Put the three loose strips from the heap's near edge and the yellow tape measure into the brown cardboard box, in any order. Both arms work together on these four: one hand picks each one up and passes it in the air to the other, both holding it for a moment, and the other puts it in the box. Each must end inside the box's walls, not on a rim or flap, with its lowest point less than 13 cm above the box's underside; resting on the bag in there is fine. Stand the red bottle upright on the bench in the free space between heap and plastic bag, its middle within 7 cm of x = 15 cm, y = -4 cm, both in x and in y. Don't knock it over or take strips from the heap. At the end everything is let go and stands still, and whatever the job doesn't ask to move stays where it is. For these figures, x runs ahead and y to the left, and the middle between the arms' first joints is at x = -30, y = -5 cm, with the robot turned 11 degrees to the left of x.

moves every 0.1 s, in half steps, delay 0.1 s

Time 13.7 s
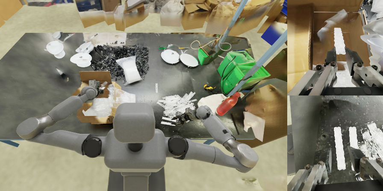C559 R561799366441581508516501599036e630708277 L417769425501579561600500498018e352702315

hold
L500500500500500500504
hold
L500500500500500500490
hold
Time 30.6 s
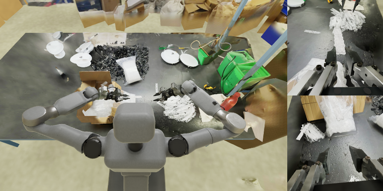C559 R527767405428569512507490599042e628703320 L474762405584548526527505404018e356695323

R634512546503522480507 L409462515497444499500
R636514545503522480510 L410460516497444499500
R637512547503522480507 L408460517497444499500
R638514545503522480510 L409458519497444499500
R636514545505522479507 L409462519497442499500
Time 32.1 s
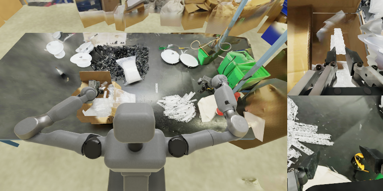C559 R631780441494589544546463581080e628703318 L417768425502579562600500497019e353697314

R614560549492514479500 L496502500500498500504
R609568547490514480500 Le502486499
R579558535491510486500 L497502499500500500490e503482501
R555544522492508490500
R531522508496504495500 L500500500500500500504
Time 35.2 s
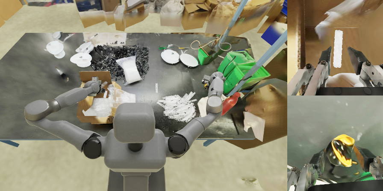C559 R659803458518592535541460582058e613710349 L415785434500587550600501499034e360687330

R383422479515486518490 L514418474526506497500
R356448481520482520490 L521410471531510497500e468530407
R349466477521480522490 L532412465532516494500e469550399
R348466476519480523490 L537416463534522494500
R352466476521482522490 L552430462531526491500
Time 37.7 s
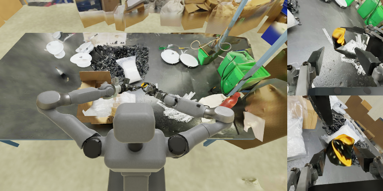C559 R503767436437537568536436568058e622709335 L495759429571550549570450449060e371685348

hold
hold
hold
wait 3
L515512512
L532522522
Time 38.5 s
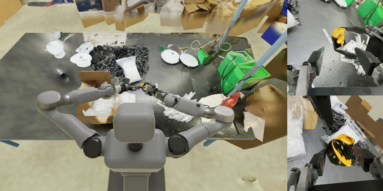C559 R503767436437537568535435568058e622708336 L495760430571550549570450449060e372686349

L545534528
L548536531
L543534529500500500496
L536528527
L519516516500500500460
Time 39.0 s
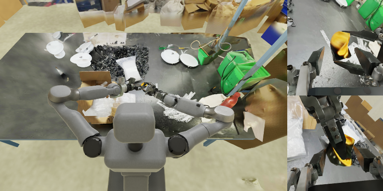C559 R503767436437537568535435568058e622708336 L506767437572550549570450448059e380688360

L507506506500500500460
L501500502500500500468
L500500500500500500482
L500500500500500500482
L500500500500500500482
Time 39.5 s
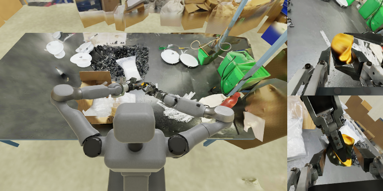C559 R503767436437536568536435568058e622708336 L507768438572550549570450448035e383689362

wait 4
R501500497500500500518
R501500497500500500519
R518490480500500500516
R534482464500500500507
R571472450494506507500 L483480489
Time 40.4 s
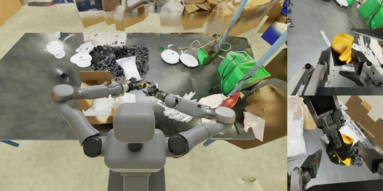C559 R505765434436536568535435567074e623708331 L507768438572550549570450449035e382689361

R598466442488512515500 L466462478
R626464449482520521505 L431438468501494504490
R631466456478524527500 L407428456503492507490
R637462462479526529506 L384434462507486514490
R637464462478526527500 L372452471510480522490
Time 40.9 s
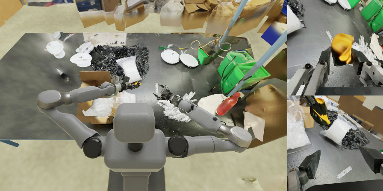C559 R531758421439536571555454570079e631707298 L490757433566552553575454452035e370685346

R638464464480528527505 L366466473511476524490
R638462464482528526500 L365468476513476523490e441534387
R638466459485532523500 L366470477511476524490e449548391
R643468460489536521500 L366468479511476524490
R638472453490538519500 L367466481512476526490
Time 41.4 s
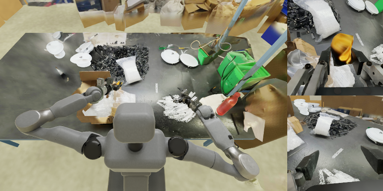C559 R564749411449535578578482559084e625711264 L453749428539559571592477468035e355690318

R637474449493540515500 L365470482512474526490
R634472446496544512500 L374502494500474523490
R631476445497546510500 L379536502487474522490
R628476442502548506500e425526413 L415582519468478516490
R629478439503550503500e424530422 L452610533456482508490
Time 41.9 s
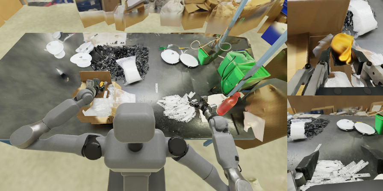C559 R598743398477534591596495526084e611714239 L421752426509567574599498490035e352698306

R626478438504552505500 L473596531462488508490
R624478439503552503500 L476570526474490505490
R624480437503552503500 L488534513488494502490
R623478439503552503500 L493512505
R625482447503550503500e482498487 Le506482500
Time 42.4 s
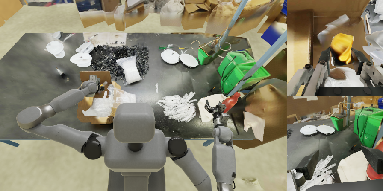C559 R631737383521532593598498479084e596719226 L416770431501582557600500498035e357685323

R626484455503546503500e503490501 Le507478502
R624504488501534502500 L499496503
R618514524500524500500
R585520539501512502500
R553518538
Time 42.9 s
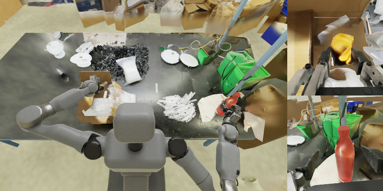C559 R661736380548530582586500449084e600720229 L416769432500582557600500499035e358683323

R525514521 Le506480500
R509506507e509490507 Le506482500
Re502490499
hold
hold
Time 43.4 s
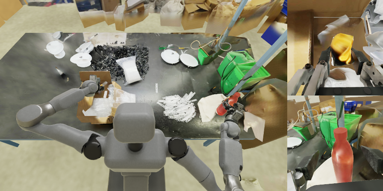C559 R666738384549530582586501448084e606719234 L416769432500582557600500499035e359681323

hold
hold
hold
hold
hold
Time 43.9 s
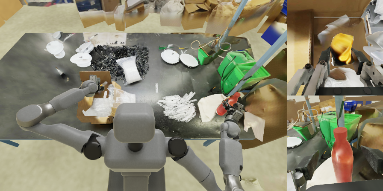C559 R666738384549530582586501448084e606719235 L416769432500582557600500499035e359681324

R514506514 L498528505496500500490
R528510528 L498556511491500499490
R539516541 L493588515487500500490
R545518547 L492600520485500501490
R538518546498500501491 L491596516486500503490e533500567
R531518542497500499491 L490584514488498502490e531502559
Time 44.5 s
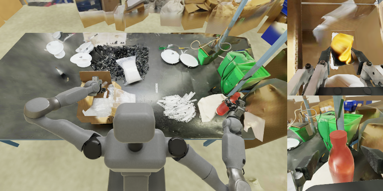C559 R674741392549531582586501449083e613718242 L417786435501587550600500498035e364681334

R522514537500500500486 L493560509494498500490
R521514533500500500490 L493544505
R513508519500500500460 L498522501498500501514
R507504506500500500460 L499510498498500501511
R502500499500500500460 L500502500500500500509
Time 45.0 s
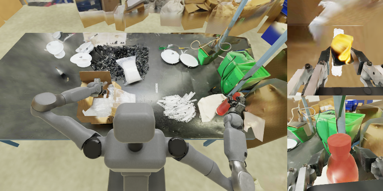C559 R679744400548531582586500449056e618717250 L416797437501589546600500499039e368682342

R502500499500502500461
R502500499500502500461
R500500500500500500461 L499502496
hold
hold
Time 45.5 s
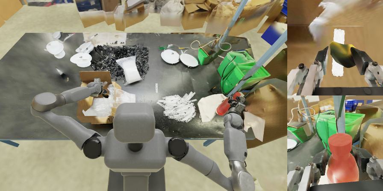C559 R679744400549531582586501449052e618717250 L415797438501589546600500499044e368682342

hold
hold
R500474500 L501476491504500500500
R497446499 L501450485509500501500
R463420505503488497490 L504408475517502500500
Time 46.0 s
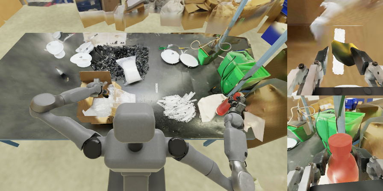C559 R679743399548533581586501449052e618717249 L415794436500588548600500499044e366683338

R426404513507478495490 L505382468521502499500
R383430514506466498490 L507370450527502498500
R360456514504458499490 L505370438532504499500
R351476513502456499490e480474469 L503392418535506496500
R353478512504458499490e485470476 L501404410538506494500
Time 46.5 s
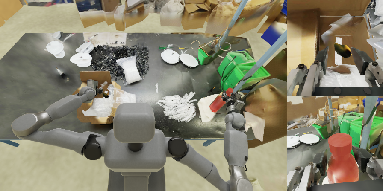C559 R654731401525532591596501473052e615717244 L413765425500575566600502498044e354691311

R352478510503456497490 L507436423528506494500
R350480511503456497490 L511448449522506496500
R353478512504456499490 L502468478513502500500
R349480512504456499490 L502494489
R349482512504456499490e517480522
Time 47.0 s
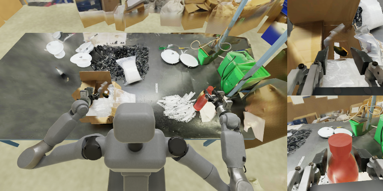C559 R616729403489532594599501512052e613713242 L412753411504561579600500495044e353725283

R347482512502456499490e525478531 Le497478497
R346486510502454499490 Le496476495
R345488509502454499490
R347492508504456500490
R345494507504454500490
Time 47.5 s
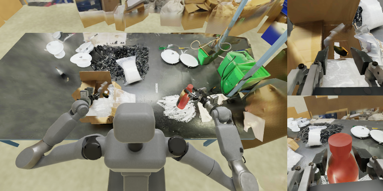C559 R579727405454532583588501548052e620710252 L412753411504561579600500495044e353723283

R350498505502456499490
R358498504502460499490 Le497478497
R374498504503464501490 Le497478497
R379500502503466501490
R395502505503472501490
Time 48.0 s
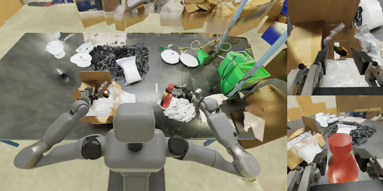C559 R545729405428532562566501575052e628708271 L412753411504561579600500495044e352720283

R406500505501476502490
R417502505501480502490
R424500507503482501490
R430502507503484501490
R432502506503484501490 Le499484496
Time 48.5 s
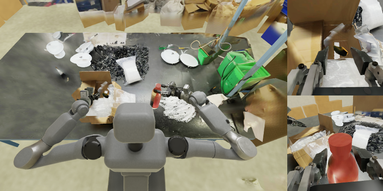C559 R524731406418531548551501586052e631708291 L412753411504561579600500495044e352720283

R436504505501486502490 Le499482496
R438504506501486502490
R446510505503488501490
R455516506503490501490
R472524504
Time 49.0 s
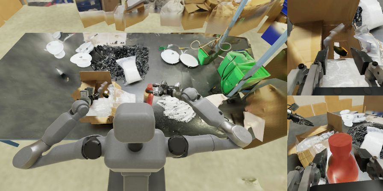C559 R510734407413531539541501591052e631707305 L413753411504561579600500495044e352718283

R484528502
R494516500
R496502500
R496490501
R496490501
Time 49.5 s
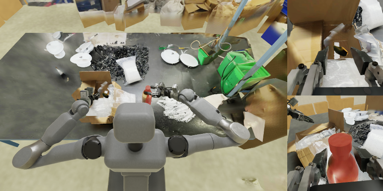C559 R507740408413532537540501592052e631708309 L412753411504561579600500495044e352718283

R496492501
R498494501
R498496501
hold
hold
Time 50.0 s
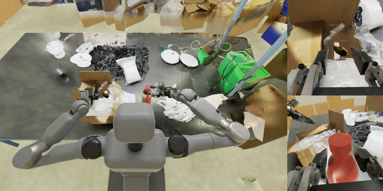C559 R507739408413531537539501592052e631708309 L412753411504561579600500495044e352718283

R500516500
R500532500
R502540499
R501532497
R502518499498500501529
R502510499500500500529
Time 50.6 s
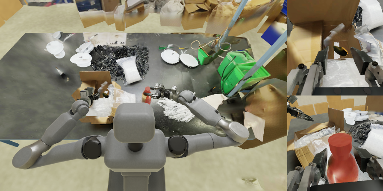C559 R507744408412530538539500592052e630708309 L412753411504561579600500495044e352718283

R502508499499500498526
R501512497497500497511
R501512497
R501512497
R501510497
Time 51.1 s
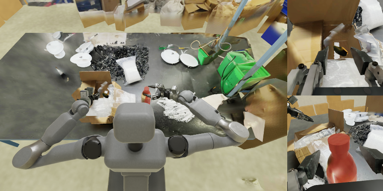C559 R507743408412530538539500592080e630708309 L412753411504561579600500495044e352718283

R501508497
R501506497
hold
hold
hold
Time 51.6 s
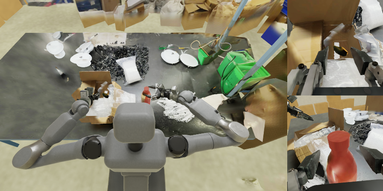C559 R507744408412530537539500592080e631708308 L412753411504561579600500495044e352718283

R522492490
R544484481
R574472475502500499506
R590464467502500499506
R581468476502504499507
R561476486
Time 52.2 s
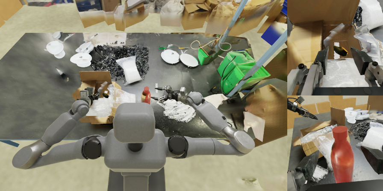C559 R521740401412531536538501593085e632707295 L412753411504561579600500495044e352718283

R530486493
R513492501
R503496501
hold
hold
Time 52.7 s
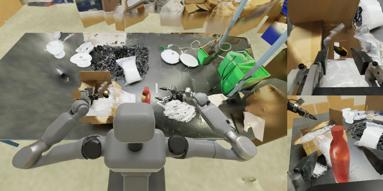C559 R527738399412531537539500592087e631707289 L412753411504561579600500495044e352718283

hold
hold
hold
hold
hold
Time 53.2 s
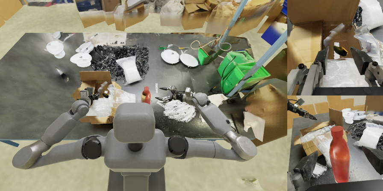C559 R527738399412531537539500592087e631707289 L412753411504561579600500495044e352718283

hold
hold
hold
hold
hold
